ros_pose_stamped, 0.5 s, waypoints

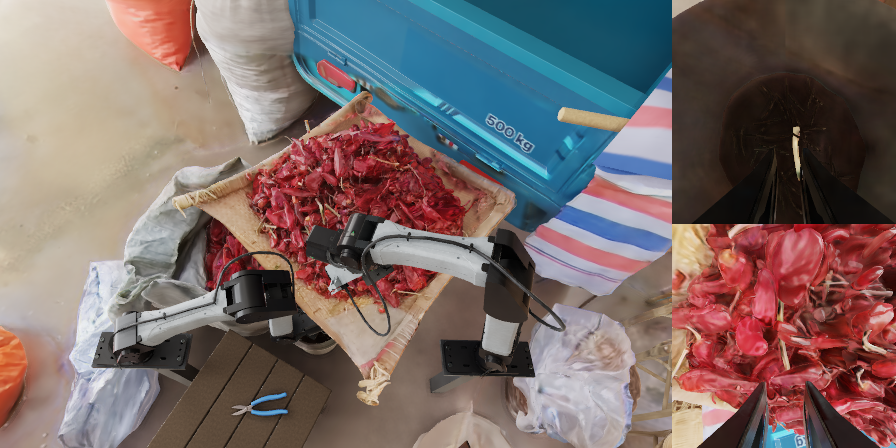R 191 -128 615, 43 -27 -86, 82 53 24, 27. L 175 22 213, 51 -26 -82, -48 -88 -2, 20. Camera -193 -25 1428, 50 -1 -87, 2 -100 3
right_pose: {position: {x: 0.1906, y: -0.1282, z: 0.6153}, orientation: {x: 0.487, y: 0.833, z: -0.010, w: 0.263}}
right_gripper: {position: 0.0271}
left_pose: {position: {x: 0.1755, y: 0.0220, z: 0.2128}, orientation: {x: 0.923, y: -0.236, z: 0.296, w: 0.067}}
left_gripper: {position: 0.0196}

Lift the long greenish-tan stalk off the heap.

right_pose: {position: {x: 0.1937, y: -0.1317, z: 0.6077}, orientation: {x: 0.447, y: 0.844, z: -0.039, w: 0.293}}
right_gripper: {position: 0.0218}
